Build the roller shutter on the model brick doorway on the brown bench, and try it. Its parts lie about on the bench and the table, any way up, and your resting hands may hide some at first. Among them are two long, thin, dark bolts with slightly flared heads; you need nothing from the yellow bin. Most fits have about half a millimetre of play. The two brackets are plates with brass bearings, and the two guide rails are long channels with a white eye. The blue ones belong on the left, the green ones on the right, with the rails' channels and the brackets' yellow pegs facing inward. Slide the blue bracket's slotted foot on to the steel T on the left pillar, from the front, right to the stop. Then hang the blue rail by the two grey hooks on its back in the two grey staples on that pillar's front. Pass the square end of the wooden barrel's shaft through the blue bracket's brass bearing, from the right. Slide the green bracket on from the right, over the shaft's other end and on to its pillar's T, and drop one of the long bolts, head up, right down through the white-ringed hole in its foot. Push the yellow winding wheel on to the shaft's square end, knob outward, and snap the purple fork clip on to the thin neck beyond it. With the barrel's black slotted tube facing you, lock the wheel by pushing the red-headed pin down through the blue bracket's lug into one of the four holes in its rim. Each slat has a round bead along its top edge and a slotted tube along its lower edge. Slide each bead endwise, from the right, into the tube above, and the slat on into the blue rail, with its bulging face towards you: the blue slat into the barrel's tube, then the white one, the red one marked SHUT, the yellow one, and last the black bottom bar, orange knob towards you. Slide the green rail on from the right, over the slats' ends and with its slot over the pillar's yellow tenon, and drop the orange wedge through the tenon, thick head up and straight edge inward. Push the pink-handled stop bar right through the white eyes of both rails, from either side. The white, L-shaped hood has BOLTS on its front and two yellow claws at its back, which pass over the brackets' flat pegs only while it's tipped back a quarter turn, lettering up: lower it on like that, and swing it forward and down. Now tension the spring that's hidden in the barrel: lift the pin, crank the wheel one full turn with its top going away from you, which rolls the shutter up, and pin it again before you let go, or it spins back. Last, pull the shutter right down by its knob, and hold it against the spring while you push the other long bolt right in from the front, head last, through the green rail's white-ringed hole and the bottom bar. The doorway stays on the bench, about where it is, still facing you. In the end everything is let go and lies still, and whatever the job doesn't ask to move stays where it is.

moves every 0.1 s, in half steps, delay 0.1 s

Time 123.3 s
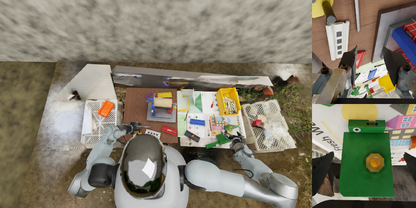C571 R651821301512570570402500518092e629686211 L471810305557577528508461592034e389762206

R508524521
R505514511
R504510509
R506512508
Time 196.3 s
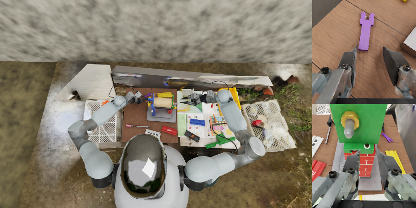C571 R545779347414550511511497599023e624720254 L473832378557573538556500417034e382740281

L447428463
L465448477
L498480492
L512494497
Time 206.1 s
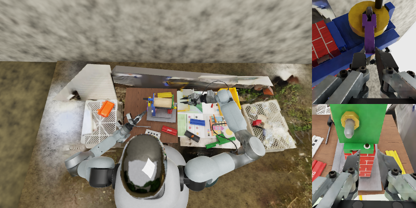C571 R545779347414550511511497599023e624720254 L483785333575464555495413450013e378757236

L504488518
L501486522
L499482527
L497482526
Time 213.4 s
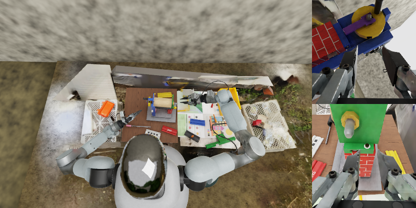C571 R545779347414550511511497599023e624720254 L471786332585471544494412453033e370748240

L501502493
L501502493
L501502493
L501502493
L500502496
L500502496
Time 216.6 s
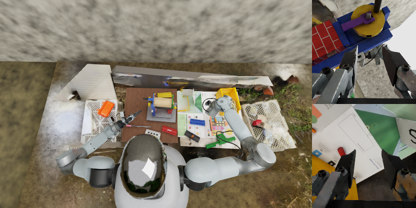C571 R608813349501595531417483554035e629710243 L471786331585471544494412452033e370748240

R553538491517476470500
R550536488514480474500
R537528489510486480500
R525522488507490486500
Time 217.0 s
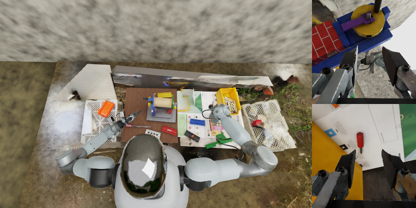C571 R619819348515588544408497538035e630708239 L471786331585471544494412452033e370748240

R513510494504496494500
R504506494
hold
hold
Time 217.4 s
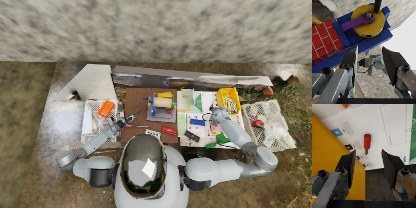C571 R622821348518587547407500536035e630709239 L471786331585471544494412452033e370748240

R505522511
R508540523
R510546522
R513538518
R511530515
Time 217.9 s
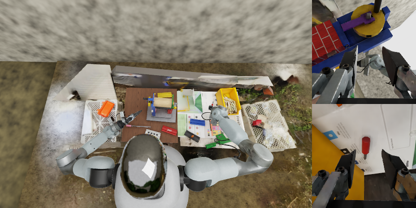C571 R622827351517587547406499535035e629713242 L471786331585471544494412452033e370748240

R506518508
R504514505
R505514506
R505516506
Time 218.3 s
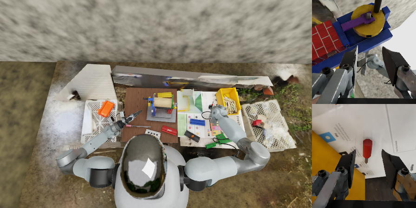C571 R624831354517587547407499536035e627716245 L471786331585471544494412452033e370748240

R504514505
R504512503
R502512504
R502512504
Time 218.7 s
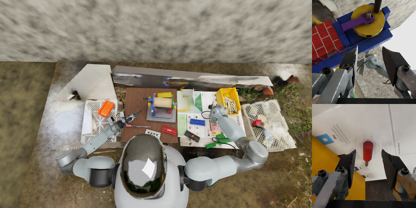C571 R624833355517587547407500536035e627717247 L471786331585471544494412452033e370748240

R502512504
R503508501
R502504499499500498465
R502502499499500498465
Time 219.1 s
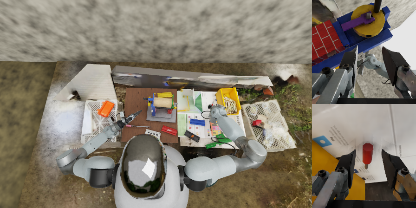C571 R624835356517587547407500536035e626718247 L471786331585471544494412452033e370748240

R500502500500500500474
R500500500500500500488
R500500500500500500488
R500500500500500500488
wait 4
R500474500 L499498503503500501495
R497448499 L500496504503502501495
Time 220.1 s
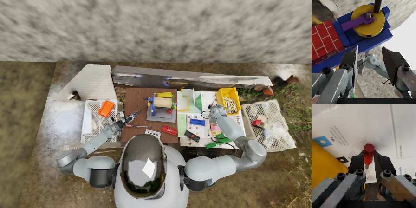C571 R625835356518587547407500536013e626718248 L471786331585471544494412452033e370748240

R478418501498504510490 L499492512504504503500
R454404502499508521490 L498490514504506505500
R431402504500514529490 L496490515504506505500
R414410496496518535490 L496490515504506503500
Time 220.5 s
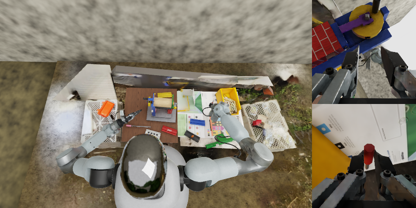C571 R619820354511590543409491541013e629711243 L471784333587471540494413451029e370748242

R403414495495518537490 L499490516504506503500
R403412497495520537490 L499490516506506504500
R404414494495520537490e502494486 L498490514506506504500
R407414495495520536490e502498486 L499490516504504505500
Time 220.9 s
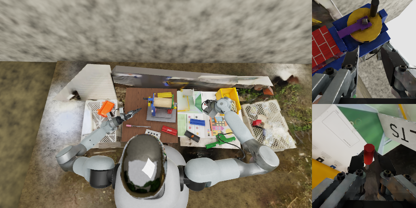C571 R599804351491592538423470556013e630707240 L471783335589472535494415448029e370747245

R408416492493522537490 L501490515504504505500
R407418490493522537490 L498490514504506505500
R411414493495520536490 L498488514504506505500
R411414493493520537490 L496490515504506505500
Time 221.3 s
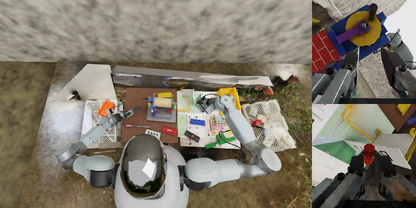C571 R581790349474590536441456568013e630706239 L471781337591474531494416446029e370746247

R409416494490520536490 L498490514504506503500
R407416495490520536490 L497490517504506503500
R403416497490520536490 L501490515506506504500
R403418495488518536490 L499488516506504504500
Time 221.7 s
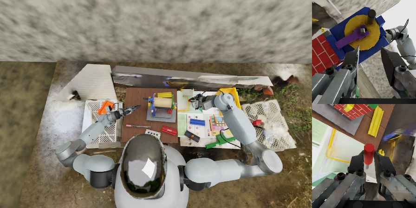C571 R562774347456583534467449580013e630705239 L471779339593476526494417445029e370746250

R403418497487518537490e493526514 L501490515504504503500
R406418498486518535490e492530517 L500490513504506505500
R402420498486518535490 L501488515504506505500
R400424498485518534490 L499488516504506503500
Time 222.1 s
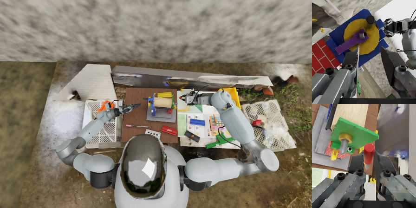C571 R540756345438571534496455589013e629710242 L470777342595478521494419442029e370745254

R392444500483516534490 L498490514504506503500
R383464500479516534490 L499490516504506505500
R376484499474516534490e464576555 L499488516506506504500
R374488499473516532490e455584559 L501488515506506504500
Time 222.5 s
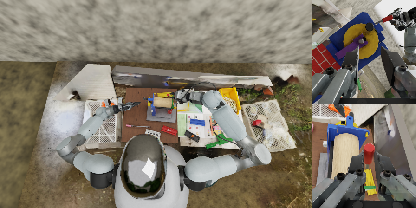C571 R517746346426559533519471594013e625718250 L470775345597480516494421440029e371744257

R374486499472516529490 L501490515504506503500
R375484501471514523490 L499488516504504503500
R413500499482508513490 L498490514504504503500
R456522501491504504490 L499492512504504503500
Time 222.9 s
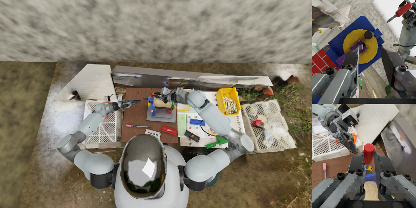C571 R494744346420551531533494594013e616730262 L470773347598482512493422438029e372744260

R480526500495502503490 L501494511504504503500
R487520500496502502490e504480509 L502494508
R495510503e508476507 L501496506
R503504501
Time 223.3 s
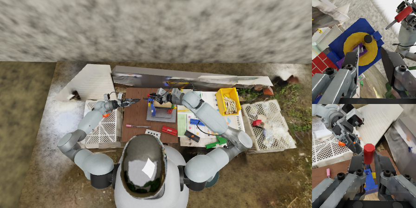C571 R487748346419550530535500594013e615730266 L470772349598483509493423437029e372743263

hold
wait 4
L521496501
L536494505
L541488503
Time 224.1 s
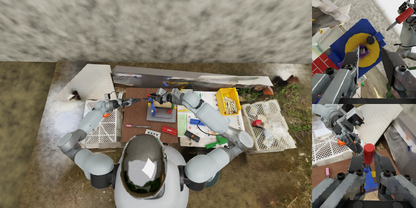C571 R487748346419550531536500593013e616728266 L472772349598484509493423437029e373743263

L532488503
L525490502
L515492499
L512494501
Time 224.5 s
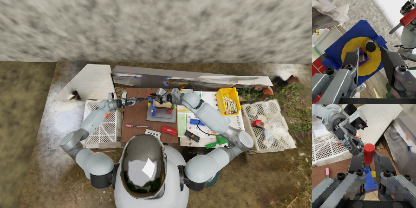C571 R488748346419550531536500593013e616728266 L478771350598484509493423437029e375745264

L512496503
L516494501
L516494501
L516492501
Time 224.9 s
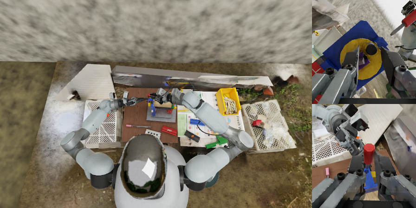C571 R487748346419550531536500593013e616728266 L480770350598484509493423437029e375745265

L512494501
L504496500502500499471
L502496499500500500471
L500498500500500500480
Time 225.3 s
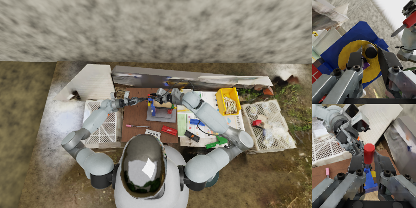C571 R487748346419550531536500593013e616728266 L482770350598483509493423436017e376746265

L500498500500500500487
L500498500500500500487
L500498500500500500487
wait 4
R500508500 L501500506
R497514499 L501504513
R499516498501500497490e510476502 L501504511
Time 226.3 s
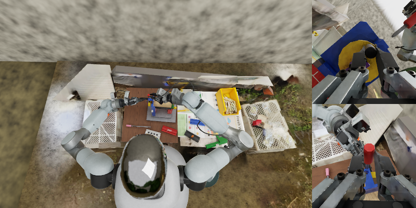C571 R487748346419550531535499594013e616728266 L482770350598484509493423437014e376746265

R500514500e512468503 L500506509
R503512501 L502506508
R502512499 L501508511
R503514501 L501504506
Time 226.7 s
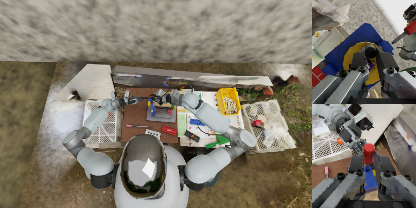C571 R487751345420551531535498594013e617725266 L482771352598484509493423437014e377746267

R503516501e509476500
R503516501e510472502
R503512501
R501506502
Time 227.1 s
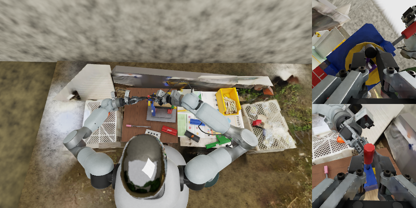C571 R487753345420551531535498594013e618722266 L482771353598484509493423437014e378747267

hold
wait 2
R500506500
R500510500
R500512500
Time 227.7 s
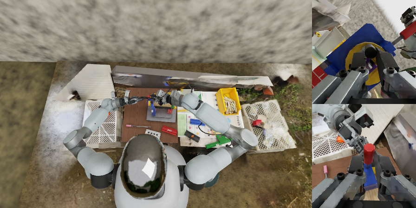C571 R487754346420551531535498593013e618721266 L482771353598484509493423437014e378747267

R502514499e505484502
R500514500e505480502
R502510499
R502504499
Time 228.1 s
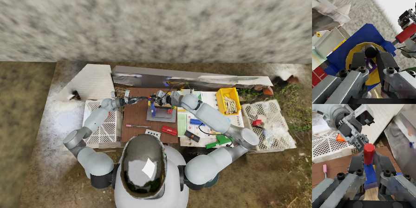C571 R487756346420551531535498594013e619719267 L482771353598484509493423437014e378747267

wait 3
R500504500
R500510500
R500512500
R500514500 L499498498
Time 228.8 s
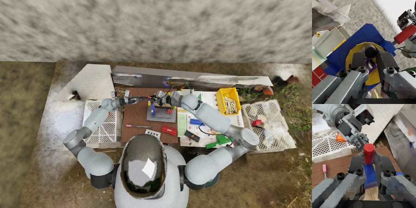C571 R487756346420551531535498594013e619719267 L482771353598484509493423437014e378747267

R500518500e502488504
R500516500e502484504
R502510499
hold
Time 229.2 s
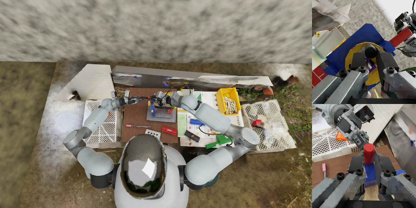C571 R487758346420551531535498594014e619717267 L482771353598484509493423437014e378747267

hold
hold
R500502500500500500518 L500500500502500499517
R500502500500500500518 L500500500502500499517
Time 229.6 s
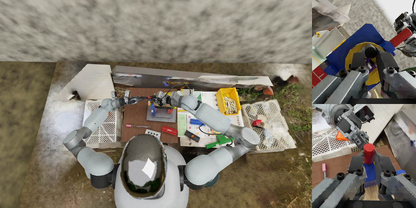C571 R487759346420551531535498594014e619717267 L482771353598483509493423436014e378747267

R500502500500500500515 L500502500500500500514
R500500500500500500506 L497506499499500503506
L497506499
L499504498
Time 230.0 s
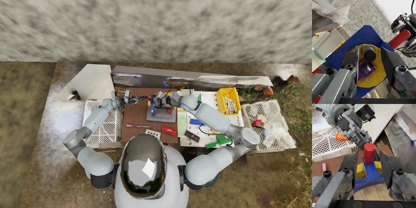C571 R487759346420551531535499594029e619717267 L483770353598483509493424436029e378747267

L499504498
L497504499
R504496500 L491506500
R510494498 L486508498
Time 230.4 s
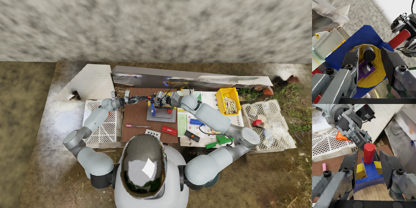C571 R487759346420551531535499594029e619717267 L483770353598483509493424436029e378747267

R519488493 L474512497
R524480489 L465514496
R543464484 L440520495
R560454476 L421524493
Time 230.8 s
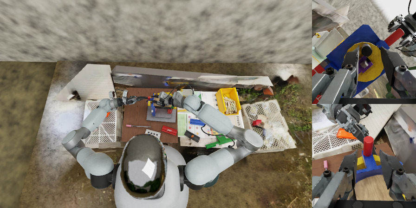C571 R492757344420551531535499594029e622715263 L477770352598482508492424436029e376745266

R539466488 L446522497
R510486498 L482516500
R496494497 L500510496
R496496497 L500510496
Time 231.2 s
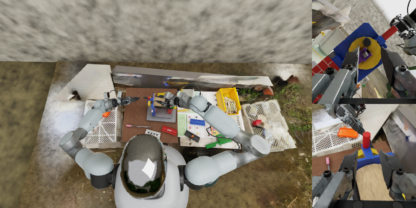C571 R499753342420551531536499593029e625711257 L469772352598483509493424436029e374744265

R497496499 L498510496
R497496499 L498510496
R497496499 L498510496
R497496499 L501508497
R497496499 L501508497
R497496499 L499506498
R497496499 L499506498
L499506498
L499506498
L499506498
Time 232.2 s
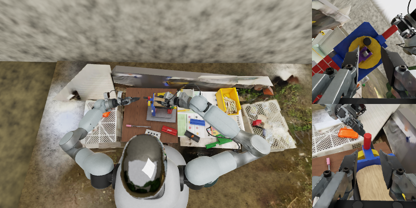C571 R499752341420551531535499594029e625711257 L469772352598483509493424436029e374744265

L499506498
hold
hold
hold
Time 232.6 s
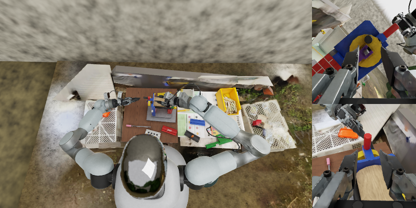C571 R499752341420551531535499594029e625711257 L469773351598484509493423436029e374744265

hold
R531504495499498498540
R561510489497496495540
R601518490498498490534
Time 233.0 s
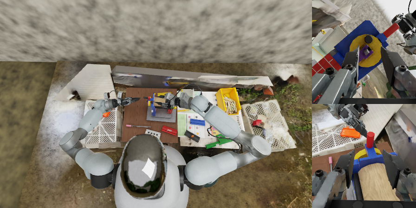C571 R501752340419552529533499594048e626709254 L469773351598484509493423436029e374744265

R620520483497496488517
R628532480495498489507
R624538482495498489500
R617558481492496488500
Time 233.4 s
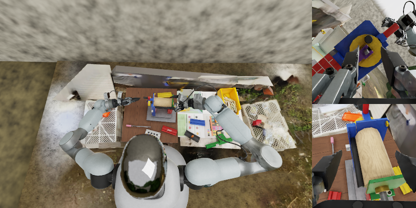C571 R524756335422558525529498596073e630703242 L469773351598484509493423436029e374744265

R613570482492498488500
R609582482491498486500
R606586481491498486500
R603586480490496489500
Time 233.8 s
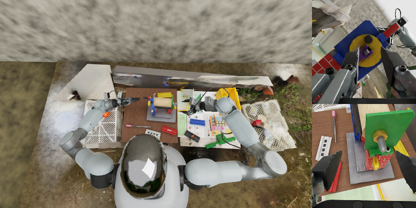C571 R545769331427565519525500597073e631700236 L469773351598484509493423436029e374744265

R607586479490496487500e499512494
R608586480491498486500e498516496
R602580483492498488500
R603582480491496486500
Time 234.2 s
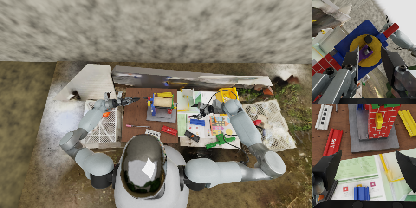C571 R566785327432572512521503598073e631702235 L469773351598484509493423436029e374744265

R603582480491496486500
R604584473491496486500
R606584472491498486500
R606582472491498486500
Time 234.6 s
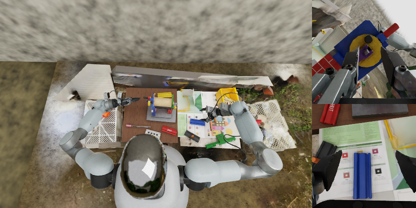C571 R586801323439579506517505598073e630705237 L469773351598484509493423436029e374744265

R604582471491496486500
R596574473491496486500
R586566475492498488500
R566548480494498492500
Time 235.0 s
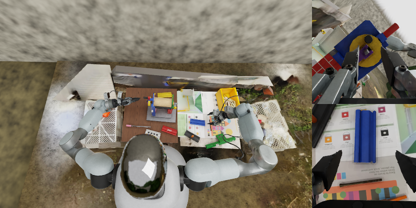C571 R605815319446584500514508599073e629709241 L469773351598484509493423436029e374744265

R549538482494500492500
R526520490
R509510491
R504504494
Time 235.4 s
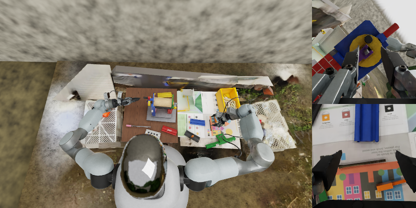C571 R612821317449586498514510598073e629711244 L469773351598484509493423436029e374744265

R504504494
R504504494
R504504494
R504504494
R502504495
R503502496
hold
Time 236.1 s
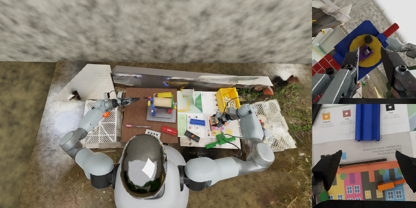C571 R613821316450586498514511598073e629711244 L469773351598484509493423436029e374744265

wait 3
R486524498
R477542498
R471546496
R478536499
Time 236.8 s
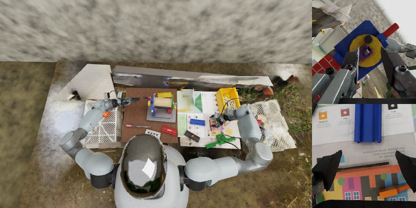C571 R610826316450586498514511598073e628713244 L469773351598484509493423436029e374744265

R485528501
R491516500
R493514499
R492514502
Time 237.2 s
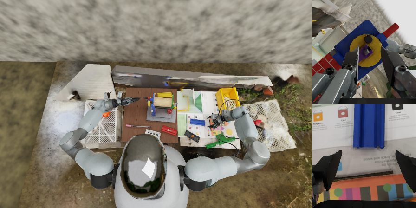C571 R607831316450586498514511599073e627716246 L469773351598484509493423436029e374744265

R491516500
R491512500
R494510501
R494510501
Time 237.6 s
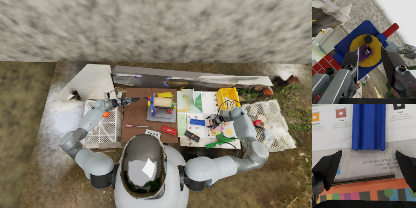C571 R606833316450586498514511598073e627717246 L469773351598484509493423436029e374744265

R494510501
R495512498
R496508500
R498504501500500500464
